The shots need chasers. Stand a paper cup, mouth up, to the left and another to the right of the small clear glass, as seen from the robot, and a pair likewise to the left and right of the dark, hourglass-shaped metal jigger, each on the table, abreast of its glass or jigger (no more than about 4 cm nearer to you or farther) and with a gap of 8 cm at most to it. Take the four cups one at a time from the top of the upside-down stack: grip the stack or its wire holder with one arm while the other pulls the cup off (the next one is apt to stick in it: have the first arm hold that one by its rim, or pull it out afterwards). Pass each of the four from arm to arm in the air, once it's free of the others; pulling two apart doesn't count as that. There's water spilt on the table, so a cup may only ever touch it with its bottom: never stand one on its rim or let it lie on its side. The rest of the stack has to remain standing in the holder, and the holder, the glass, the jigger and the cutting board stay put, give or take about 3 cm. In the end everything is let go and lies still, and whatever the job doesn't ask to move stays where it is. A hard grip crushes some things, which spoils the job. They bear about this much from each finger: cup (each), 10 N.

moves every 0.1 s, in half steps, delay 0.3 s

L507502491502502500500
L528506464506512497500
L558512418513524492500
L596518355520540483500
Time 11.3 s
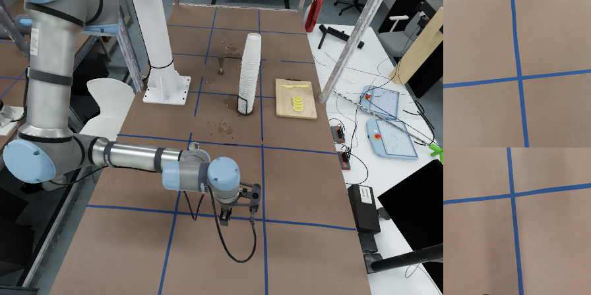C555 R514699323508599508481509402087 L564690731510599497482499402088

L627524280523556475500
L607520307519548477500
L616526241518558469500
L583518298511544476500
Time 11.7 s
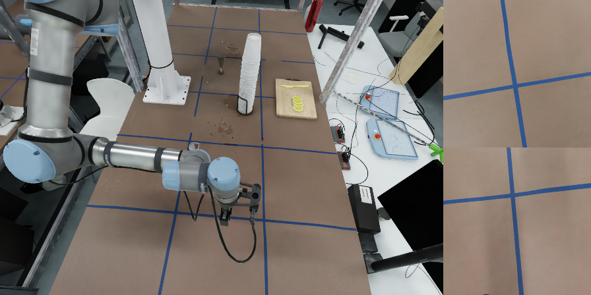C555 R514699323508599508481509402087 L569692723512599501474504404088

L589522215508556467500
L564516272505542475500
L559518174497554464500
L539512239496542472500
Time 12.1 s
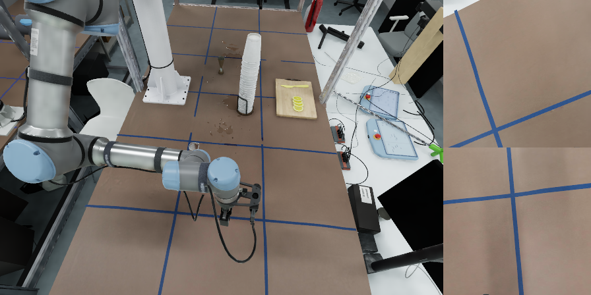C555 R514699323508599508481509402087 L583695697524597505455515412088

L525508299495532478500
L508506213488542471500
L501502270489532477500
L473494145475546465500
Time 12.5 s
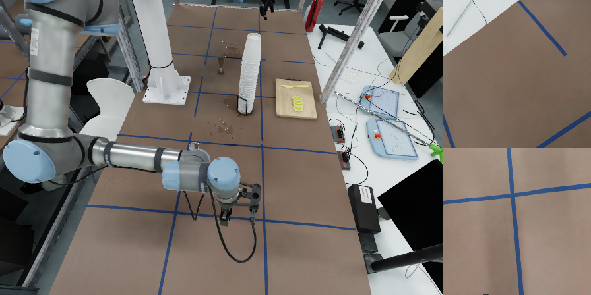C555 R514699323508599508481509402087 L591698665536593500440523423088

L472492213478536473500
L472490280481528480500
L433476198470536474500
L442478263475528481500
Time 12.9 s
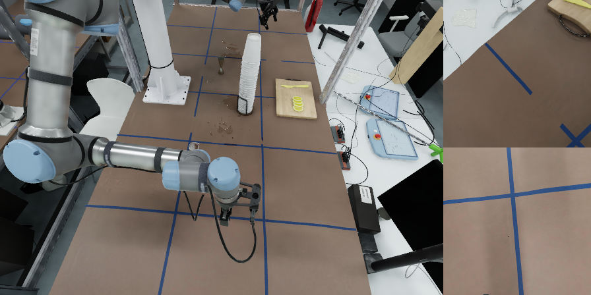C555 R514699323508599508481509402087 L591698634545589489432526432088

L390454157456536473500
L405458228463528480500
L423466294472520485500
L378442241458524483500
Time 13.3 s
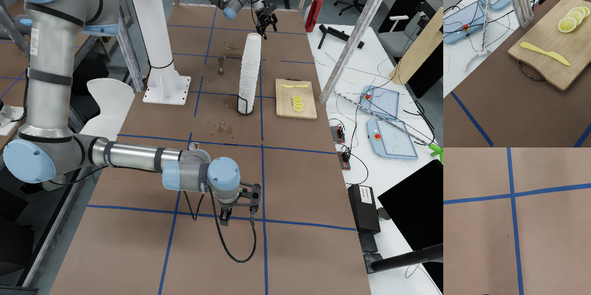C555 R514699323508599508481509402087 L586697601551582474425527439088

L400450301466518488500
L343418230448524486500
L373430290459518491500
L330402257445520493500
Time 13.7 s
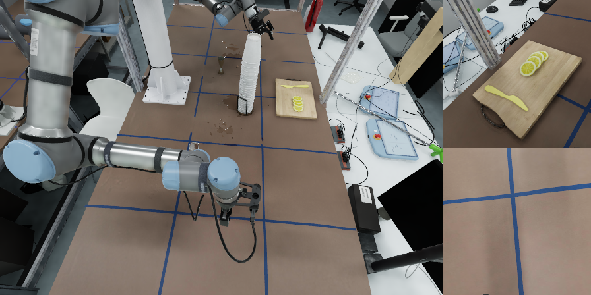C555 R514699323508599508481509402087 L574692570553573457421524444088

L368422319457514495500
L340400305447514499500
L331390314446512501500
L365408356456510502500
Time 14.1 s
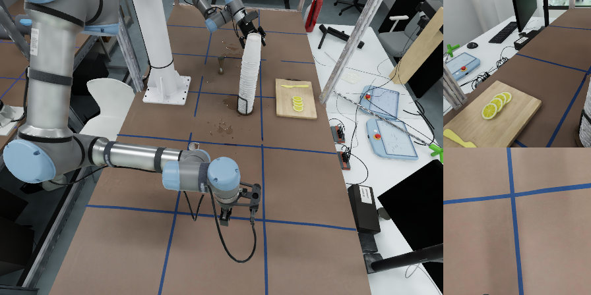C555 R514699323508599508481509402087 L558684542552560439417518447088

L373410375458508503500
L402428410468506504500
L432448440476504503500
L457466463486502502500
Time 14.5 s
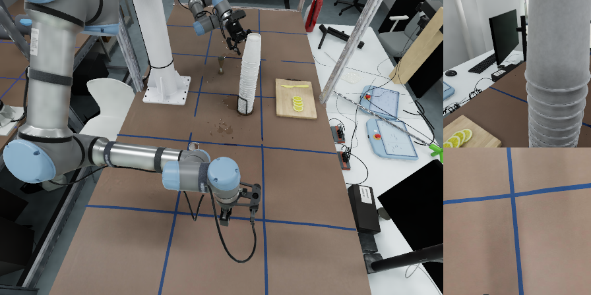C555 R514699323508599508481509402087 L538671519548545425414506449088

L477480481492500501500
L489488489
L493492495
L496494497
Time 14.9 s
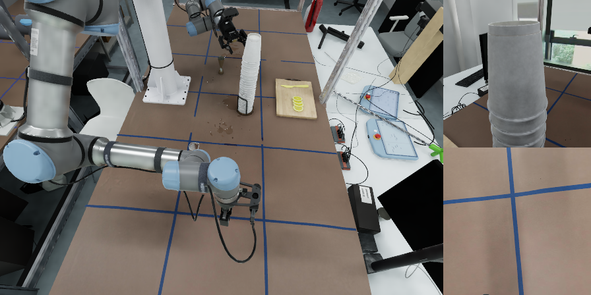C555 R514699323508599508481509402087 L530666512547539421414501450088

L498494498
hold
hold
hold
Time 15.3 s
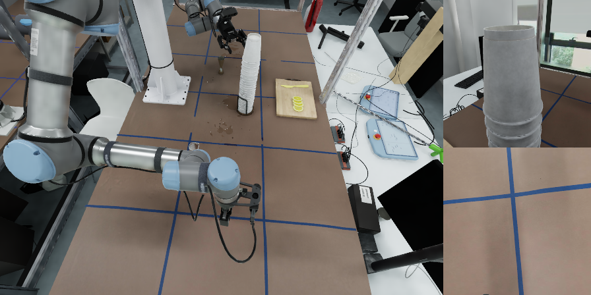C555 R514699323508599508481509402087 L529665511547538420414500449088

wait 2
R504500503498498500500
R518500512496492497500
R538500525489482493500
R567498548482470486500
R596496575475458479500
R622494607470448472500
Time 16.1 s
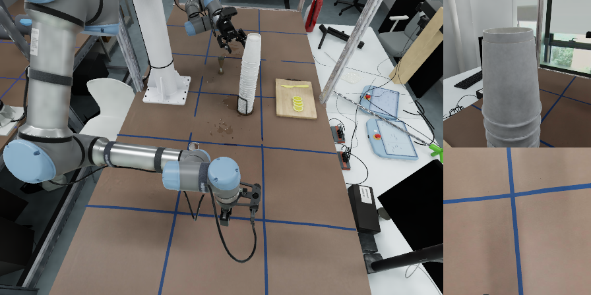C555 R515699324508599507482509402087 L529665511547538420414500450088

R645490645469438464500
R663482689470432453500
R629484659479446460500
R632474697484442454500
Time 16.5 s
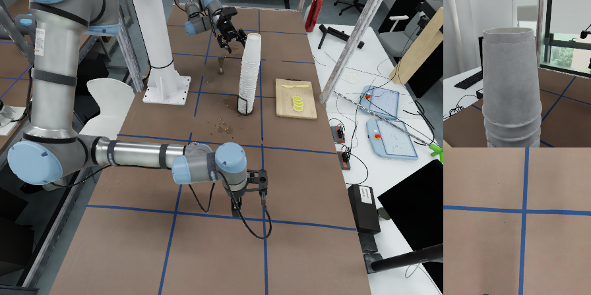C555 R525699331515599500498500400087 L529665511547538420414500449088

R629464740491438445500
R602468701494450456500
R598454752501444447500
R567462693503460459500
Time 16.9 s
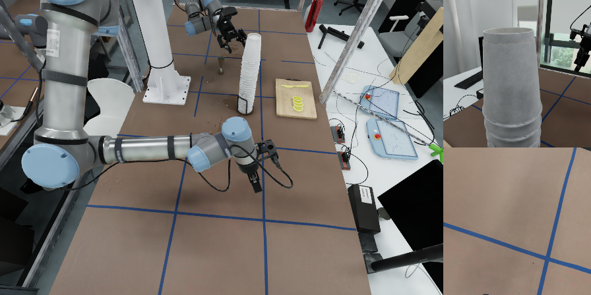C555 R542697352533594495522487403087 L529665511547538420414500449088

R562444748512452450500
R546424799523446441500
R532434750520456451500
R511410791531452446500
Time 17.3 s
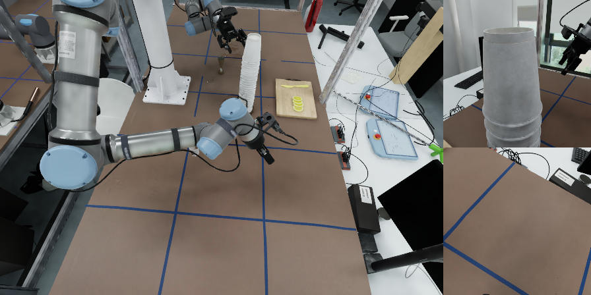C555 R554693378551586503539480410087 L529665511547538420414500449088

R499430716527466460500
R476406753539460457500
R476426691532470468500
R452398726544466462500
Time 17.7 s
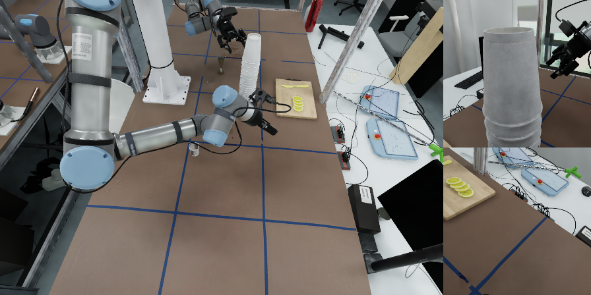C555 R559685410566572522552477418087 L529665511547538420414500449088

R426374745557464460500
R432392698548470468500
R411374703558470468500
R397364690565470472500
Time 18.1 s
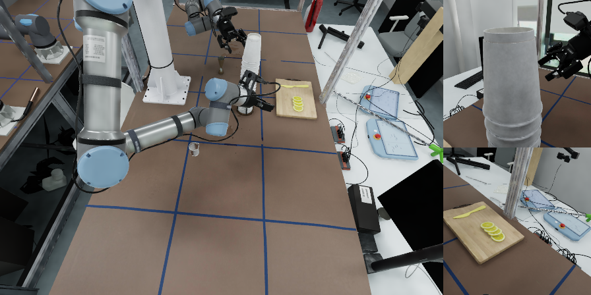C555 R555673440572553544561480423087 L529665511547538420414500449088

R384352680571472473500
R379350658574472477500
R387362627568476483500
R405384595559482488500
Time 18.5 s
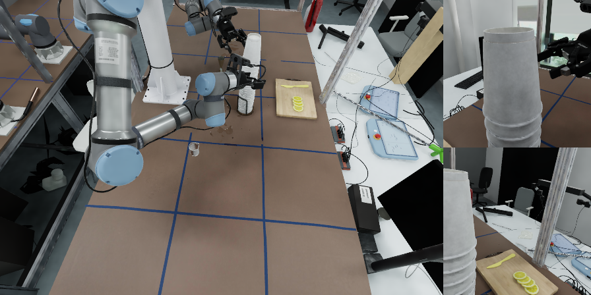C555 R546660462571533561568489427087 L529665511547538420414500449088

R429414563543486492500
R454444538528492496500
R473468522516494498500
R485482510508498499500
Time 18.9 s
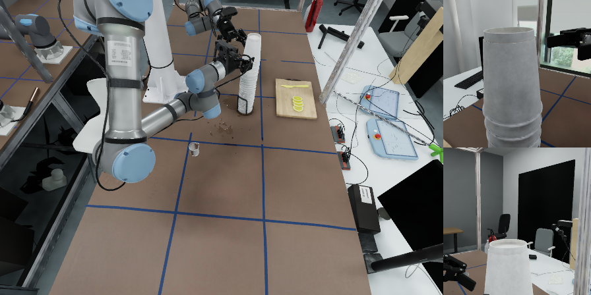C555 R532642480566506575575504434087 L529665511547538420414500449088

R493490505
R494494503
R496496502
hold
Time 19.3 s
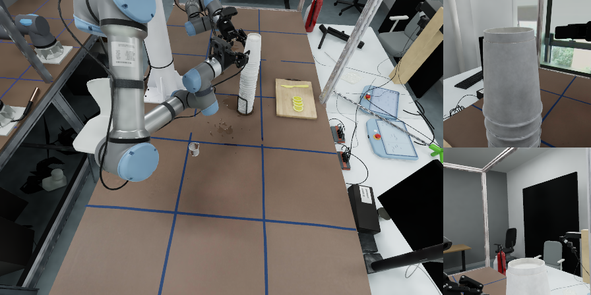C555 R529639482564501577576507436087 L529665511547538420414500449088

hold
hold
hold
hold
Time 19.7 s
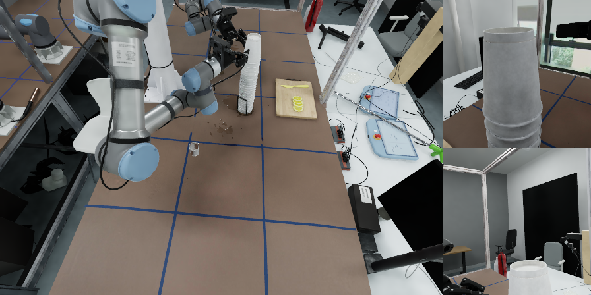C555 R528638482564500577576507436087 L529665511547538420414500449088

R509502509 L505504493500500500494
R518502518 L511506489500500500494
R525502525 L516510484500500500494
R528502527 L518508482
R530502530 L522508481
R532502532 L524508479
R535500534500500502500 L524508479
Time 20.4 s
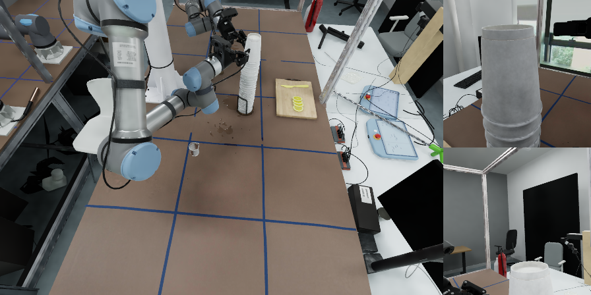C555 R530638484564500577577507436087 L530666510547538420414500450084

R532500532 L524508481
R532500532 L524508481
R532500532 L524508481
R532502532 L524508479
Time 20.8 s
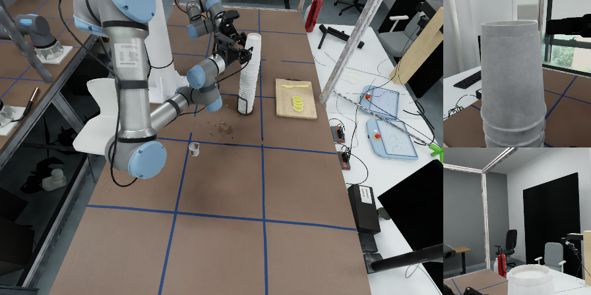C555 R533638488564500577577507436087 L532667508547538420414500450082

R532502532 L524508481
R530502530498500502500 L522506481
R530500528 L520506483
R527500525 L520506483
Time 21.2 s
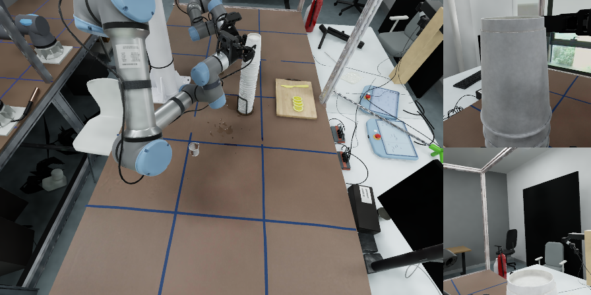C555 R536638492564500577577508436087 L534668505547538420414500450082

R525500523 L518504486
R523500519 L517504488
R520500518 L515502488
R518500516 L513502490
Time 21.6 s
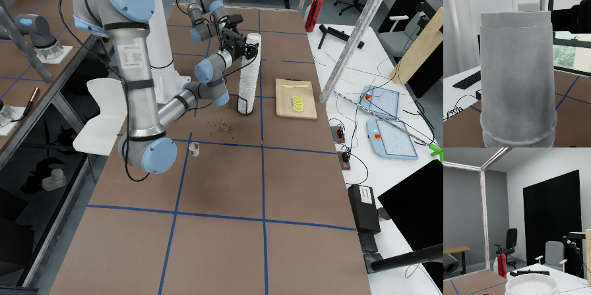C555 R540638496564501577577508436087 L537669503547538420414500450082

R516500514500500500482 L513502490
R516500512500500500482 L511502493
R514500512500500500482 L511502493
R513502510 L511500493
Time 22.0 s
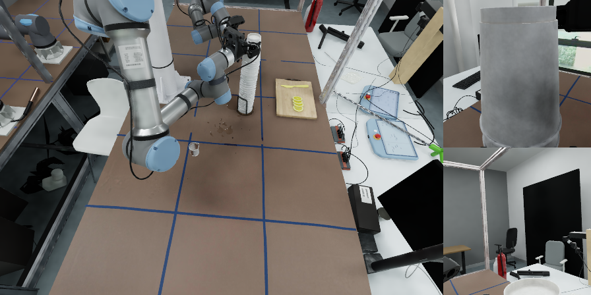C555 R542638498564501577577508436087 L538670502547538420414500450082

R513502510498500500489 L509500495
R511502509 L509500495
R511500509 L509500495
R511500507 L509500495
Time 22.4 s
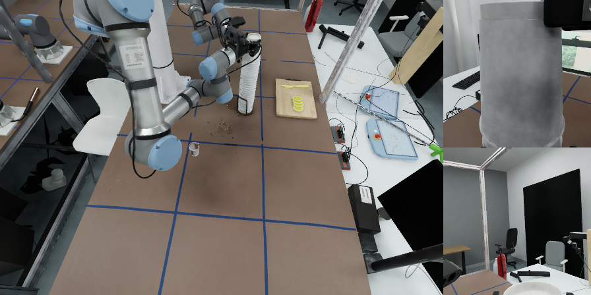C555 R543638499564501577577508436069 L539671501547538420414500450082

R509500507 L507500495
R509500507 L508498497
R509500505 L508498497
R509500505 L508498497
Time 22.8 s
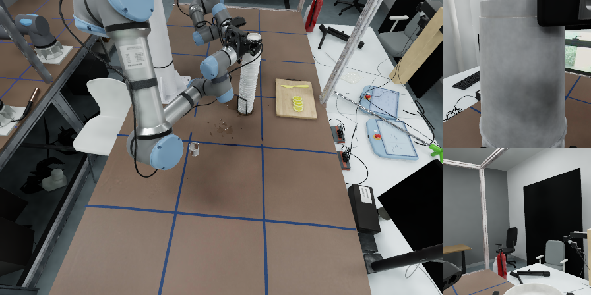C555 R544638500564502577577508436069 L540671500547538420414500450082

R509500505 L508500497
R509500505 L506500497
R509500505 L506500497
R509500505 L503500496
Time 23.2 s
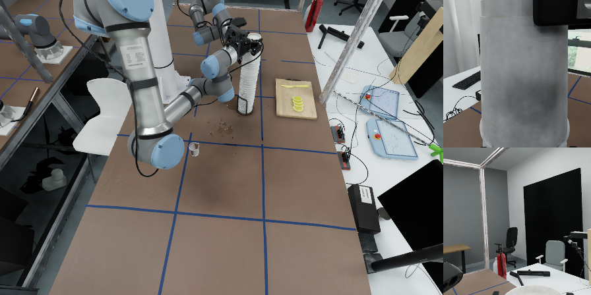C555 R545638501564502577577508436069 L540671500547538420414500450082

R509500507 L503500496
R509500505 L504500498
R506500503
R506500501
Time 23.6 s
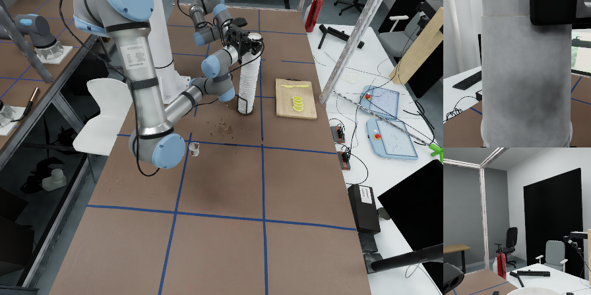C555 R545638502564502577577508436069 L541671499547538420414500449082

R504502501
R504502499
hold
hold
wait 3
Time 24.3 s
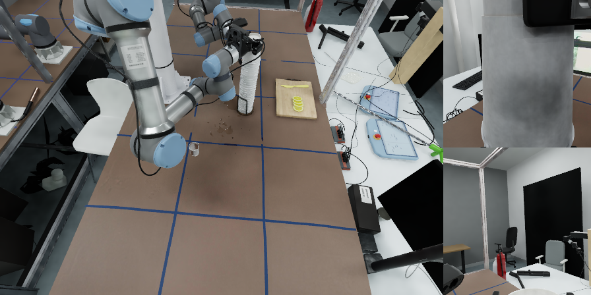C555 R546638502564502577577508436069 L541671499547538420414500449082

hold
R500502500
R500504500
R500506500
R500508500
R498508500
R498510500
R498510502
R498510500
R498510500
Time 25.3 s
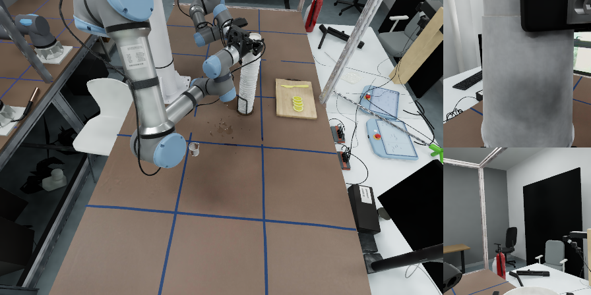C555 R547639502564502577577508436069 L541671499547538420414500449082

R498510500
R498510500
R498510500
R498510500
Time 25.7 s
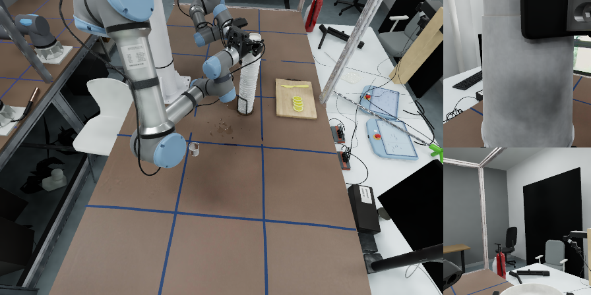C555 R547640502564502577577508436069 L541671499547538420414500449082

R498510500
R498512500
R500512500
R500512500
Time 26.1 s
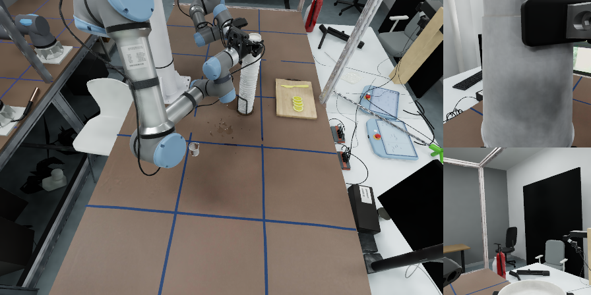C555 R547641502564502577577508436069 L541671499547538420414500449082

R500510500
R498510502
R498510502
R498510502
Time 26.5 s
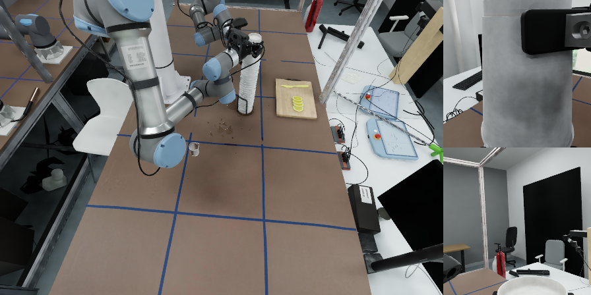C555 R547642502564502577577508436069 L541671499547538420414500449082

R498512502
R498512500
R498512500
R498512500
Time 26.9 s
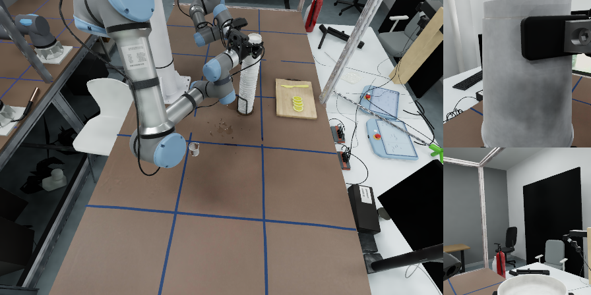C555 R547643502564502577577508436069 L541671499547538420414500449082

R498512500
R500500500
hold
hold
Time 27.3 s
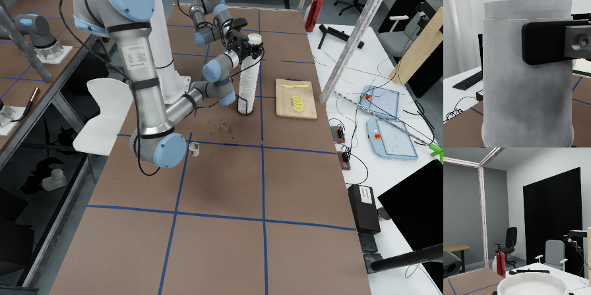C555 R547643502564501577577508436070 L541671499547538420414500449082

R500496500
R500494500
R500494500
R500494500
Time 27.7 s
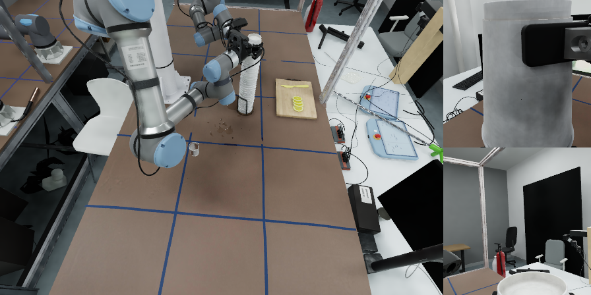C555 R547643502564502577577508436070 L541671499547538420414500449082

R500496500
hold
L500500498
L501500496
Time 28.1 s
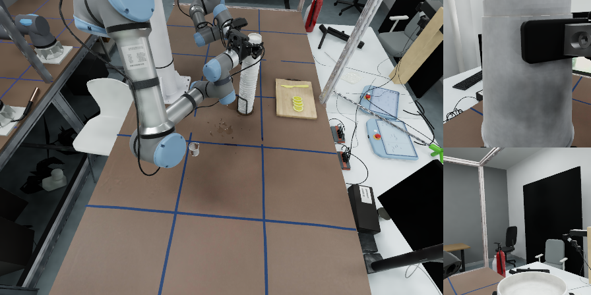C555 R547643502564502577577508436070 L541671499547538420414500449082

L501502496
L503502494
L503500492
L505500491
L505500491
L505498491
L505498493
L500500500
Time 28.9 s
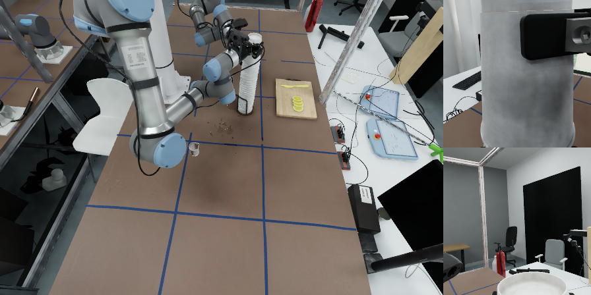C555 R547643502564502577577508436070 L542672498547538420414500449082

L500500500
hold
hold
R500500500502500500500
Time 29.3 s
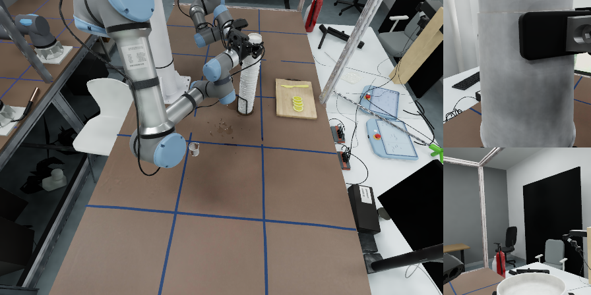C555 R547643502564502577577508436070 L542672498547538420414500449082

R500500500502500502500
hold
hold
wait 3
R498500500502500502500
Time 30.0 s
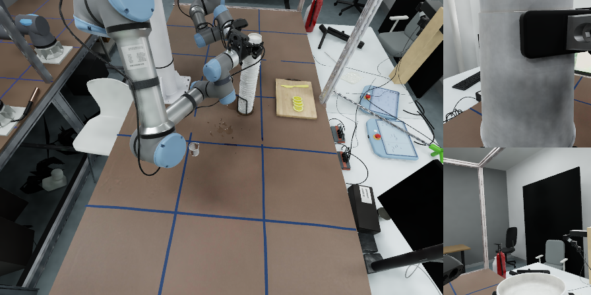C555 R547642502564502577577509436070 L542672498547538420414500449082

hold
hold
hold
hold
hold
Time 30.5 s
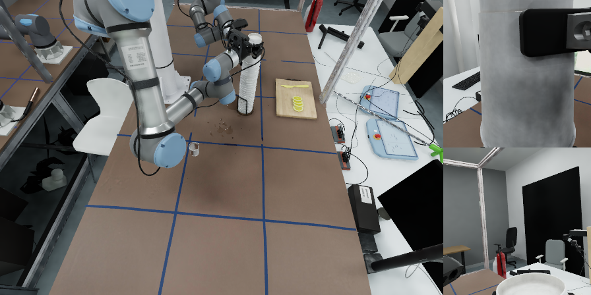C555 R547642502564501577576510436070 L542672498547538420414500449082

R500498500
hold
R500496500
R500492500
R500490500
R500478498
R500466498
R502436498
R501406496
